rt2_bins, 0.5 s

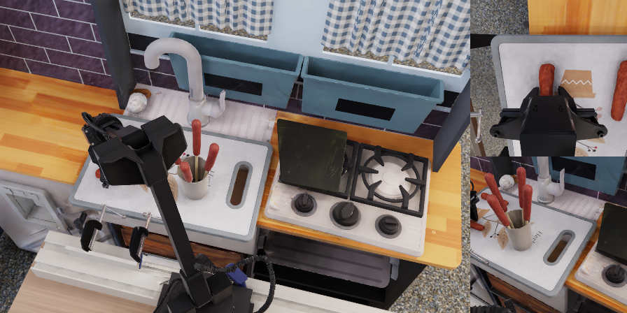R 239 237 17, 0 0 -100, 100 0 0, 30. Camera -223 -94 878, 54 11 -84, 22 -98 1

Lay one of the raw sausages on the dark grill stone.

0 128 128 127 127 128 128 173
